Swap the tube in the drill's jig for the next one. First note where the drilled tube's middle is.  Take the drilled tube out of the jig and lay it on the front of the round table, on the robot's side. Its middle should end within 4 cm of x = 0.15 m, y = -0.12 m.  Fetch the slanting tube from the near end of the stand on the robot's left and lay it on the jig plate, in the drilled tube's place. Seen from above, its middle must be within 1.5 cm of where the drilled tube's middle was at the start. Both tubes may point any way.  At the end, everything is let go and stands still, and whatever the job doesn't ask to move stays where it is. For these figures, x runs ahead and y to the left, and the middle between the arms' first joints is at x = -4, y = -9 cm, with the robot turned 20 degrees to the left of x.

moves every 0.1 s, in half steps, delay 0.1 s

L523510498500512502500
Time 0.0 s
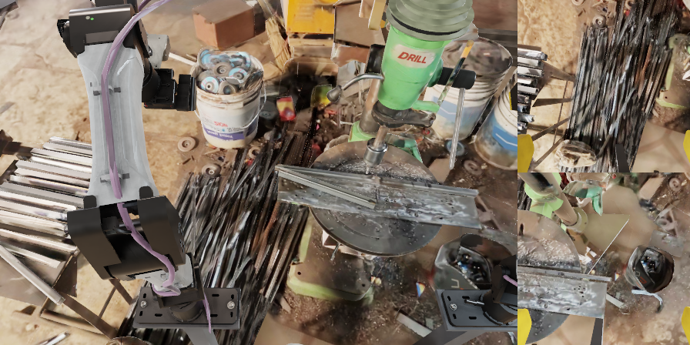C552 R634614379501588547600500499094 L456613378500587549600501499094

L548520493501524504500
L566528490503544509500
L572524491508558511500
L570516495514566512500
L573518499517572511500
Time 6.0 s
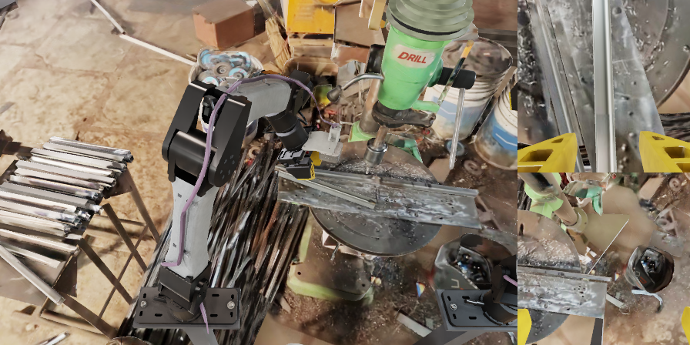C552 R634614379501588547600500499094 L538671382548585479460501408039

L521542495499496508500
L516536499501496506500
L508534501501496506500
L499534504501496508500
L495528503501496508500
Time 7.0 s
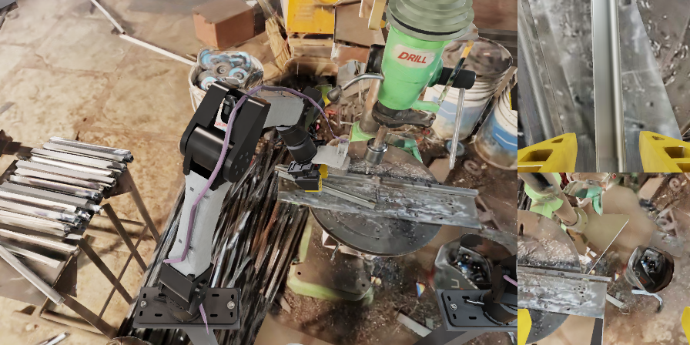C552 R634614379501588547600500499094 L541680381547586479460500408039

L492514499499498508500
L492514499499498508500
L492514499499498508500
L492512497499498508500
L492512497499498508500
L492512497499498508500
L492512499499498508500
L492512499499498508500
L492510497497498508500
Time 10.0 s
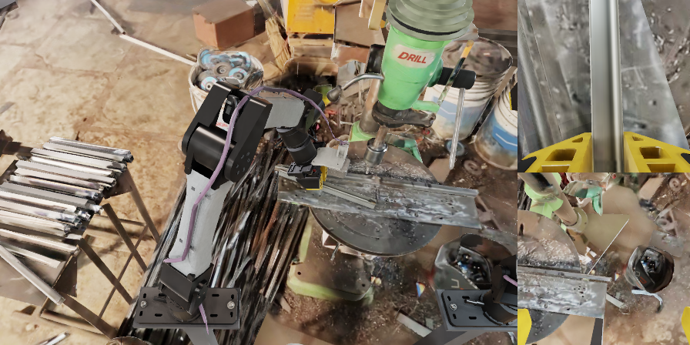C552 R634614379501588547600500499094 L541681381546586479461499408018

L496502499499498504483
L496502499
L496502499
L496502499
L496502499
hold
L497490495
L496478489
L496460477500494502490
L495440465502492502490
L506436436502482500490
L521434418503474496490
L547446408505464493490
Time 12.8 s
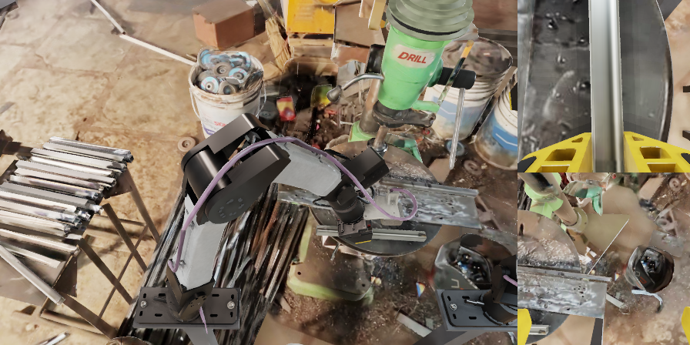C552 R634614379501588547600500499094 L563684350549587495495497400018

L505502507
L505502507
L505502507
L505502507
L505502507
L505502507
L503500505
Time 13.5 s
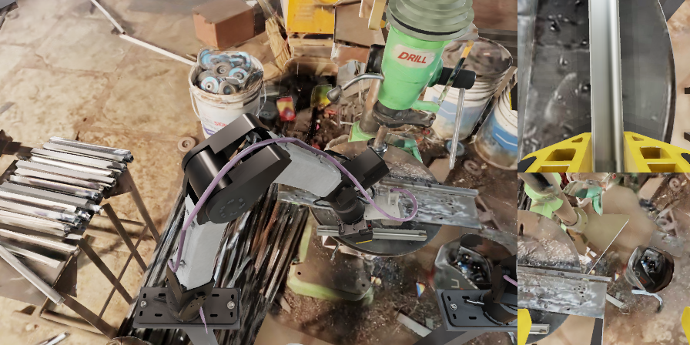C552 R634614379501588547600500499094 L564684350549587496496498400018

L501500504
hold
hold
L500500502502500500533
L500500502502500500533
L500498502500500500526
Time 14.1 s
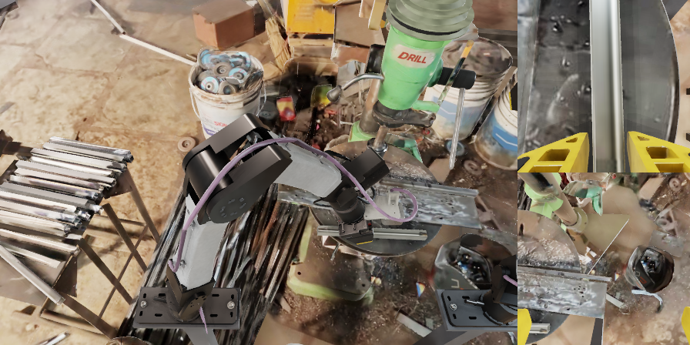C552 R634614379501588547600500499094 L564684350549587497496499400049

hold
L502496500
L502496500
L502496500
L502494500
L498476500
L494458499
L473426506
L459392514501502494500
L421384540504492490500
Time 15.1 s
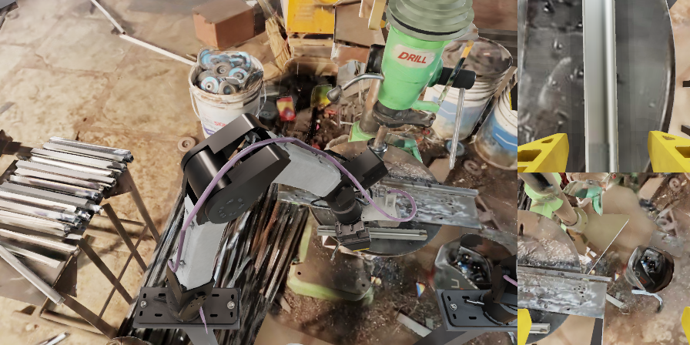C552 R634614379501588547600500499094 L559682350545589496497497400050

L388398555504484490500
L359432560501468494500
L344464554498456498500
L346474548496448497500
L352470551499442496500
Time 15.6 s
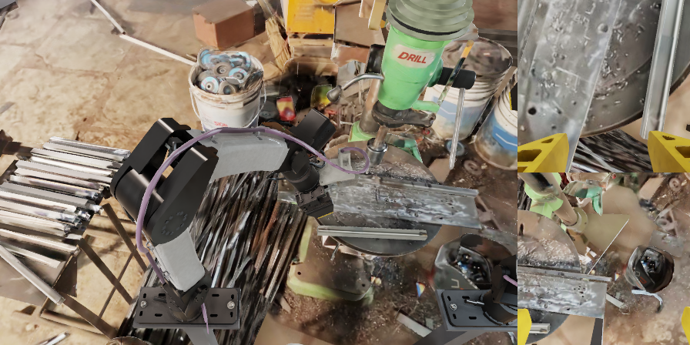C552 R634614379501588547600500499094 L532669364547587511524499403050

L354464554501436494500
L350466549503434494500
L346468538503432496500
L343470530501432496500
L343470519503432496500
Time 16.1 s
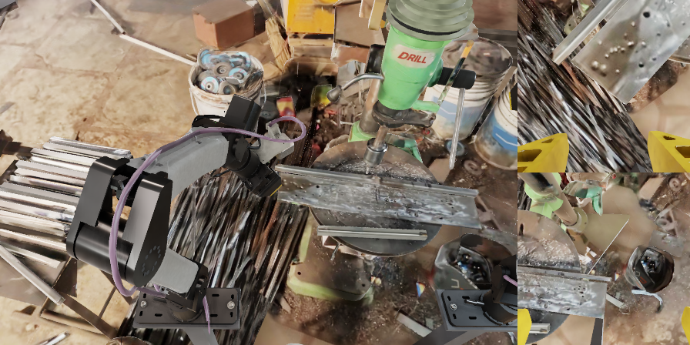C552 R634614379501588547600500499094 L500664376539586534566499425050

L343472509503434496500
L342474497500434498500
L341472491500434498500
L345472481502434498500
L346468475504436499500
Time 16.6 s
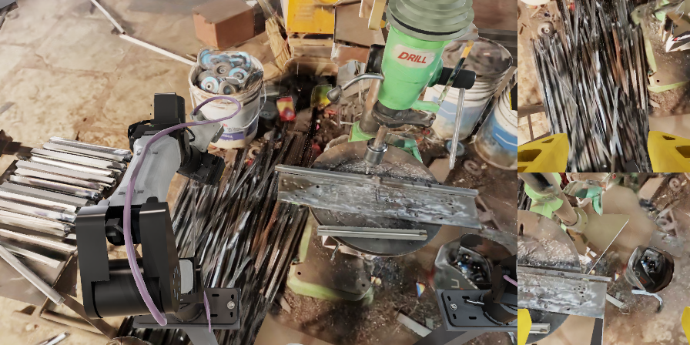C552 R634614379501588547600500499094 L466660377518585549594499467050

L349462468506436499500
L350460464506436499500
L355454455508438501500
L359452447510438504500
L365456432510438504500
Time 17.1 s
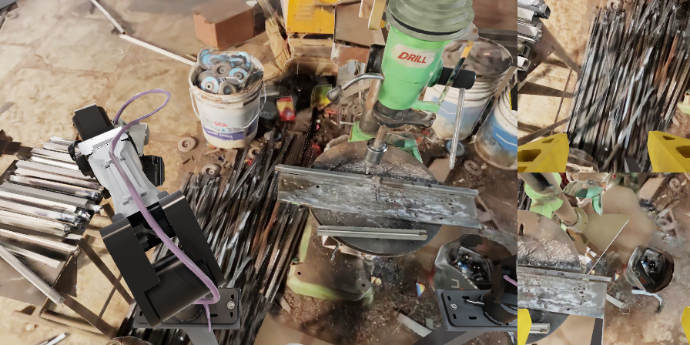C552 R634614379501588547600500499094 L433657367492585552599499516050

L371460421508436503500
L379462408508436503500
L387464399508436503500
L397466386507436505500
L404468379507436505500
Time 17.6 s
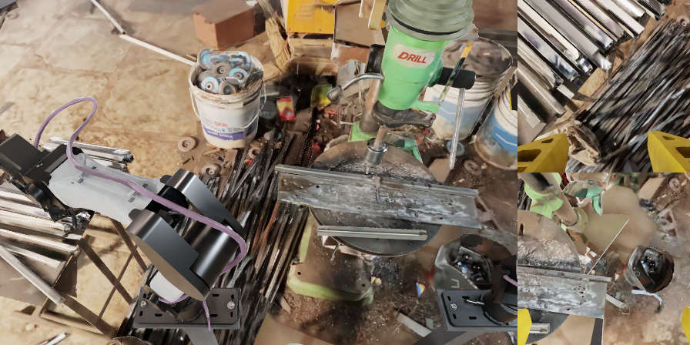C552 R634614379501588547600500499094 L408654346468584543579499561050

L417468384505448507500
L426468391505456507500
L438468409505472509500
L447468425505484509500
L460470449504496511500
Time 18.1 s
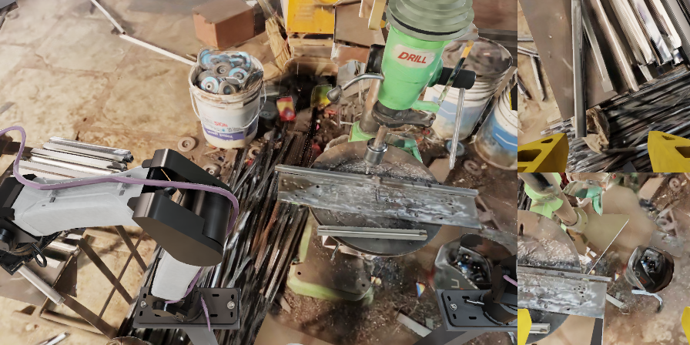C552 R634614379501588547600500499094 L394653322456585530553498585050

L467470466502502511500
L480470487502508511500
L486470498502508511500
L493472505504508511500
L495472505503506509500
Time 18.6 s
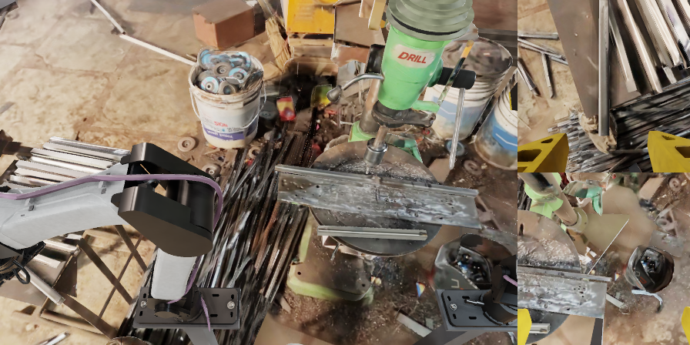C552 R634614379501588547600500499094 L391653317455584529552498585050

L495474505503506509500
L493474503503506509500
L493474503503506509500
L493474503503506509500
L493474503503504509500
L493474503503504509500
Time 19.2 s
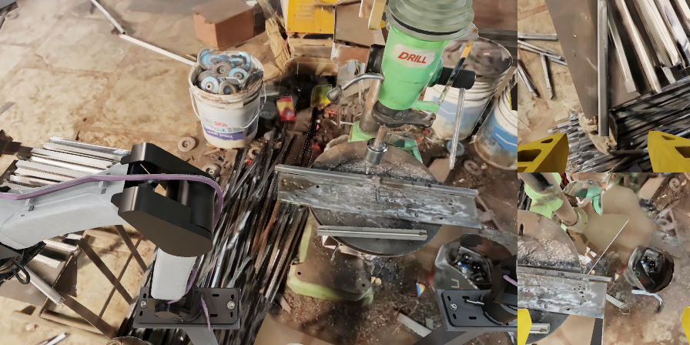C552 R634614379501588547600500499094 L390652318455584530553498585050

L493474503503504509500
L493474503503504509500
L493474503503504509500
L493474503503504509500
L495476503503504507500
L497482504503504507500
L502488502
L502492502
L502492500
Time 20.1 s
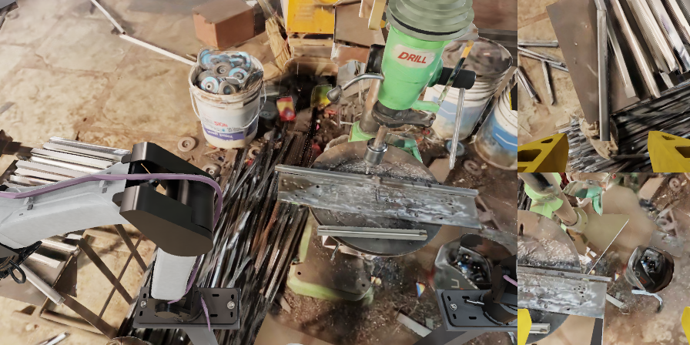C552 R634614379501588547600500499094 L389650318453583532554498584050

L502492500
L502492500
L502494500
L502494500
L502494500
L502496500
L502496500
L493522505498500500491
L484548510498500498491
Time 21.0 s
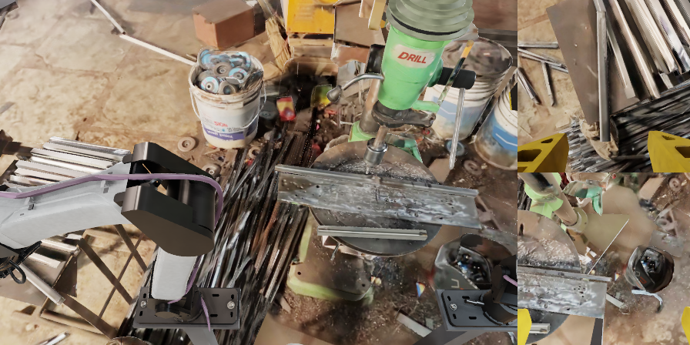C552 R634614379501588547600500499094 L389650318453582532554498584046

L471588516495498495495
L465622519494498489500
L457636517491496491500
L449630514491494494500
L445614514492492501500
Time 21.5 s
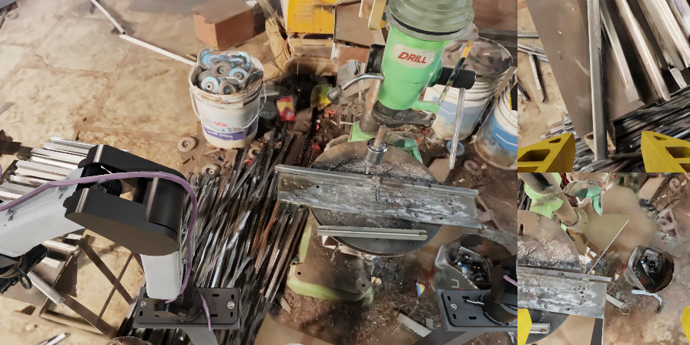C552 R634614379501588547600500499094 L385671322461587531556495583041

L445602516491492503500
L449586514493494505500
L455574515495494505500
L466558511497494506500
L472546510497494506500
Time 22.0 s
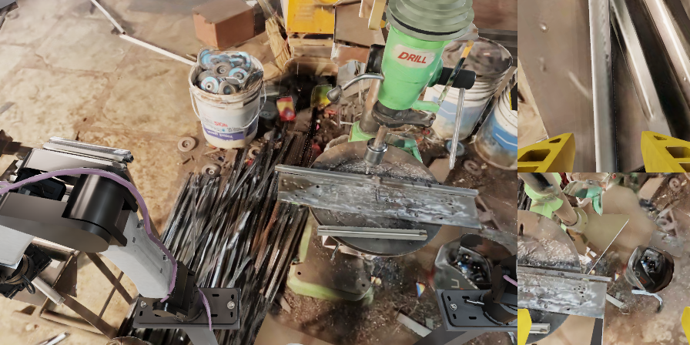C552 R634614379501588547600500499094 L377688325462588529555496583041

L483534505497494506500
L492532501497496504500
L498528500
L505532497
L511534498497496495500
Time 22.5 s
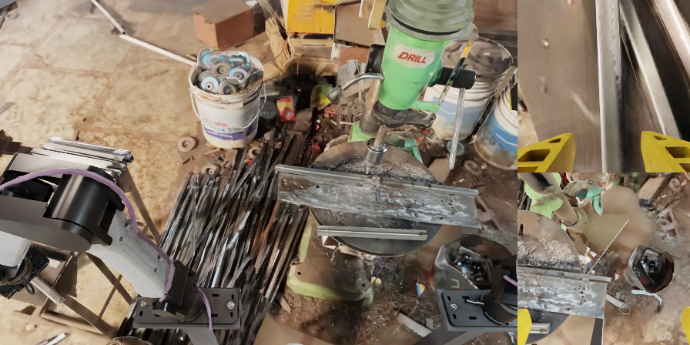C552 R634614379501588547600500499094 L373690326458586529555499584041

L512532498497496495500
L512530498497496495500
L513528496497496495500
L513526496497496495500
L515526496497496493500
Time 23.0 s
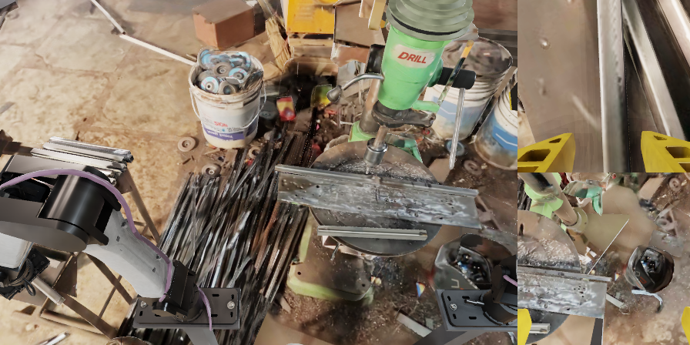C552 R634614379501588547600500499094 L373692326458586529555499584041

L515526496497496493500
L515524496497496493500
L515524496497496493500
L515524496497496493500
L515524496497496495500
L514524498497496495500
L515524496497496493500
L515522496497496493500
L515522496497496493500
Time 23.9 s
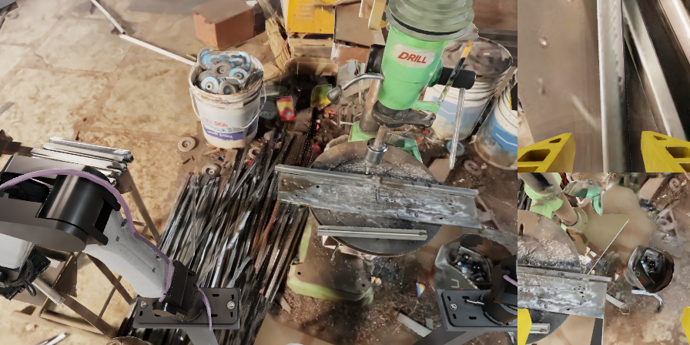C552 R634614379501588547600500499094 L373692326458586529555499584041

L514522498497496493500
L514522498497496493500
L515522496497496493500
L515522496497496493500
L515522496497496493500
L515522496497496493500
L515522496497496493500
L514522498497496495500
L510516500
L504506501
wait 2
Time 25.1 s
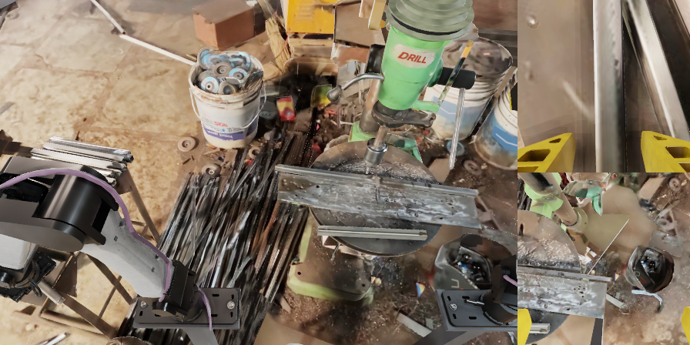C552 R634614379501588547600500499094 L375695326460588527553498585041

hold
hold
hold
L500500502500502500460
L500500500500502500460
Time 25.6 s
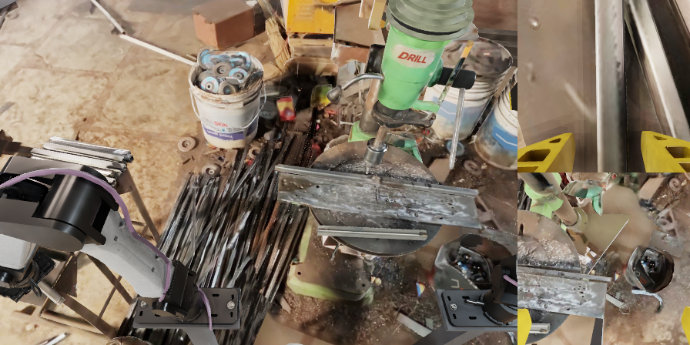C552 R634614379501588547600500499094 L375695326459587527553498585018

L498500500498500500482
L498500498498500500483
L498500498498500500483
L498500498498500500483
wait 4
L498482500
L498464500
L500430502
L500398502
L517368523501510504490
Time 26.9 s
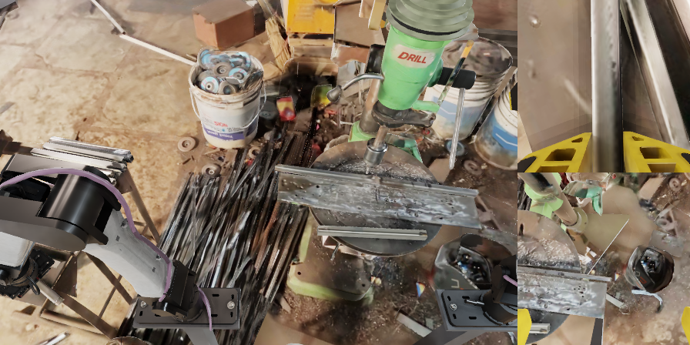C552 R634614379501588547600500499094 L376691325463590525553498585018

L529348545505520509490
L565374575505542507490
L591408591506558501490
L608448600505570497490
L613468601505576497490
